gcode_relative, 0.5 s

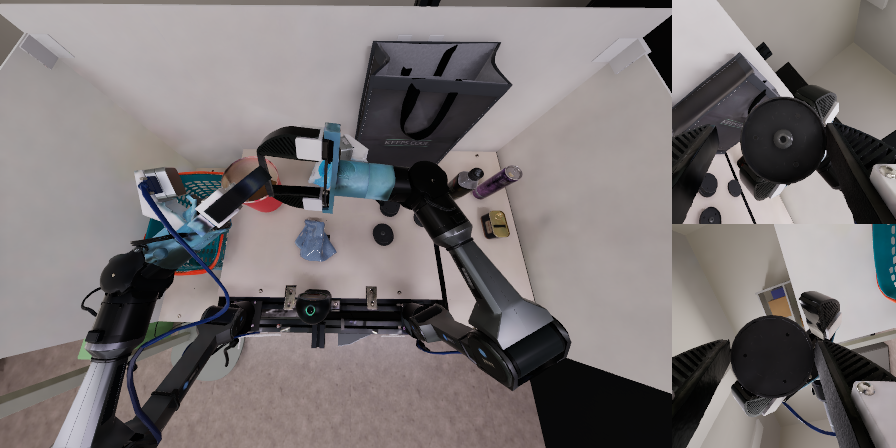R 276 80 419, 7 100 6, -33 8 -94, 73. L 274 100 414, 66 -74 12, -52 -34 78, 91. Camera 110 -25 690, 28 0 -96, 1 -100 0

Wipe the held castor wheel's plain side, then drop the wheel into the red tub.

T1 G91 G1 X0.2 Y0.0 Z0.0 A0.0 B0.0 C0.0 S55.0
T2 G91 G1 X-1.8 Y-1.5 Z5.1 A0.0 B-0.3 C0.0 S55.3
